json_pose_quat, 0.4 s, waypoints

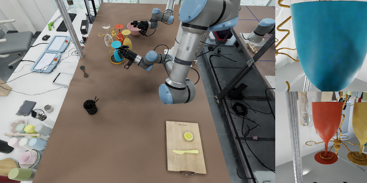R 450 -163 267, 74 59 33, -62 78 -1, 46. L 565 194 287, 88 -29 38, 38 91 -18, 12. Camera 375 1109 1021, 1 -56 -83, -100 -3 1
{"right": {"position": [0.450, -0.163, 0.267], "rotation": [0.772, -0.192, 0.544, 0.266], "gripper": 0.046}, "left": {"position": [0.565, 0.194, 0.287], "rotation": [0.804, 0.036, 0.554, -0.214], "gripper": 0.012}}

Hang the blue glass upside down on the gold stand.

{"left": {"position": [0.556, 0.172, 0.274], "rotation": [0.801, 0.123, 0.560, -0.173], "gripper": 0.000}}
